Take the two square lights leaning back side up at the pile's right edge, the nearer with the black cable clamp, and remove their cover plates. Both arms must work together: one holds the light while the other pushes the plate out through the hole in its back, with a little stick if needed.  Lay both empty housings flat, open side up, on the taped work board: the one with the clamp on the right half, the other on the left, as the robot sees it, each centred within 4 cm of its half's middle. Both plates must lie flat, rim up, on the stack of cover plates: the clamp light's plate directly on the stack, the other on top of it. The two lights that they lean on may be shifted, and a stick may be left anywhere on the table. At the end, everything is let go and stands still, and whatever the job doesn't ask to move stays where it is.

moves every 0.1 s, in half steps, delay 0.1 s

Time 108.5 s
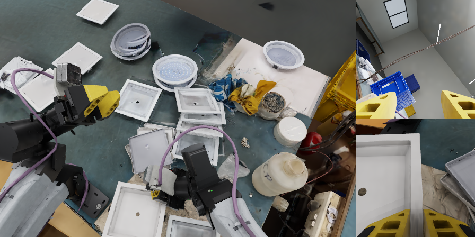C563 R478657278422562506513507599012 L465590315588464530477411460043

R482538509506500491490
R494534509505502492490
R498526508504502495490
R500526504
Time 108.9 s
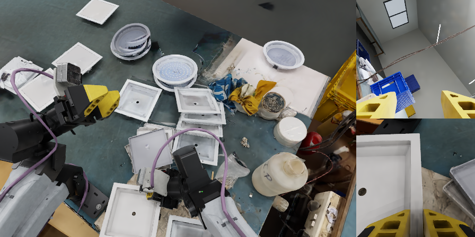C563 R476661279423563506512505599012 L465590315588464530477411460043

R501524502
R502524499
R502524499
R502528499
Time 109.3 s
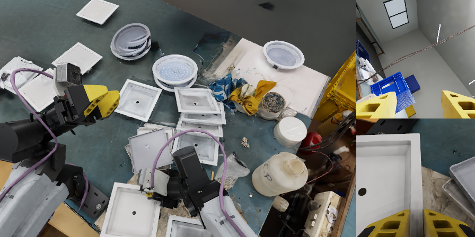C563 R476663279423563507512505599012 L465590315588464530477411460043

R502526499
R503520498
R502512499
R502510499
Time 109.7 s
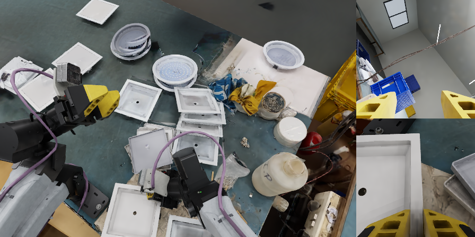C563 R476665279423563506512505599012 L465590315588464530477411460043

R502510499
R502510499
R503510498
R501508497
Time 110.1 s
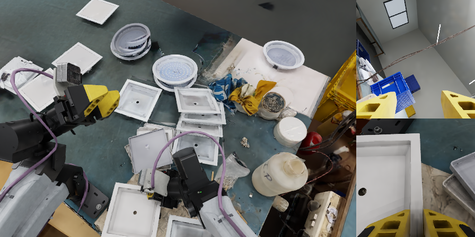C563 R476666280423564507513504599012 L465590315588464530477411460043

R501508497
R501506497
R501502497
hold
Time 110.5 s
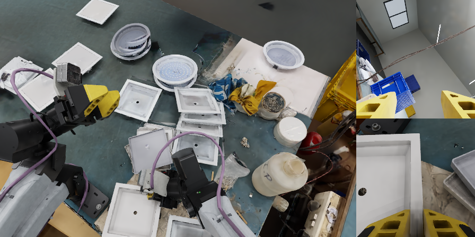C563 R476666279424565507513504599012 L465590315588464530477411460043

hold
R501500497500500500514
R501500497500500500509
R502500499500500500507
hold
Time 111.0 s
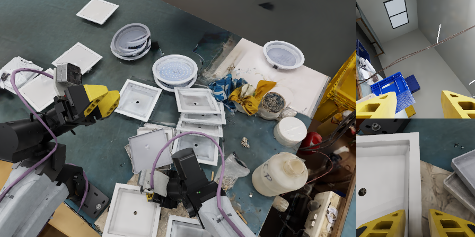C563 R476666279424565507513504599021 L465590315588464530477411460043

hold
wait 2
R510476496
R517452497
R538430505
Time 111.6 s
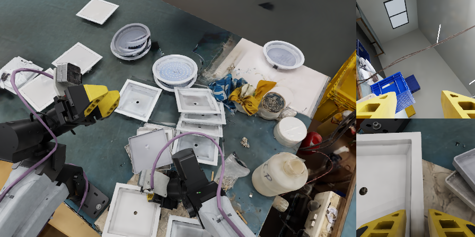C563 R476667278425565506513506599021 L465590315588464530477411460043

R554410516
R580398531507500503500
R593394532506498506500
R600398526503496505500
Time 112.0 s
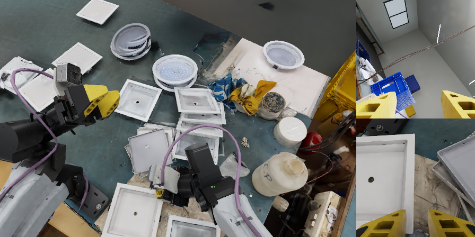C563 R488656282426566508516505599021 L465590315588464530477411460043

R600402518502494503500
R565428503500492504500
R530450491500490504500
R506470482500490504500
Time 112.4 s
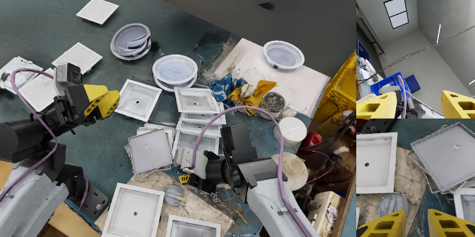C563 R500647287426566510517504598021 L465590315588464530477411460043

R496474486501492506500
R493470497504496507500
R494470501506496506500
R495472503506498506500
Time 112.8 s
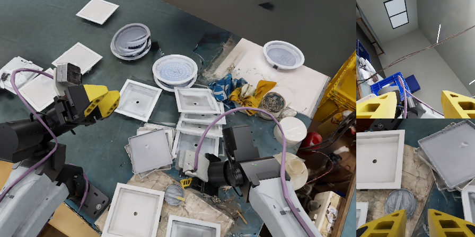C563 R501646285425566506514507599021 L465590315588464530477411460043

R496476505508498505500
R498484501
R499494503
hold
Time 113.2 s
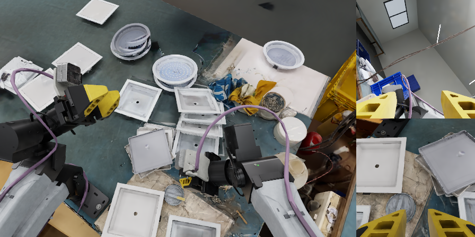C563 R500643285424564507513504599021 L465590315588464530477411460043

R502502503
R502502503
hold
R501504502
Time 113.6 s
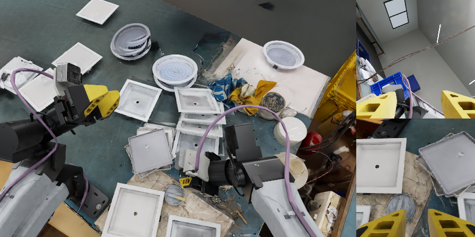C563 R500643285424564507513504599021 L465590315588464530477411460043

hold
hold
R503504501
hold
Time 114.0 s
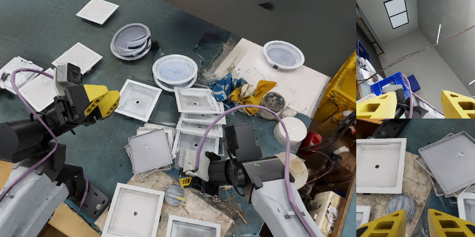C563 R500643285424564507513504599021 L465590315588464530477411460043

hold
hold
hold
hold
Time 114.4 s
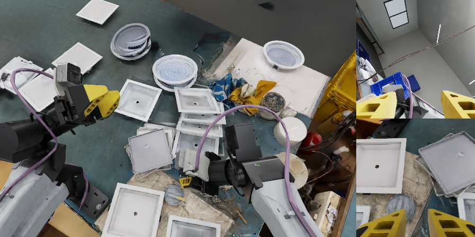C563 R500643285424564507513504599021 L465590315588464530477411460043

done
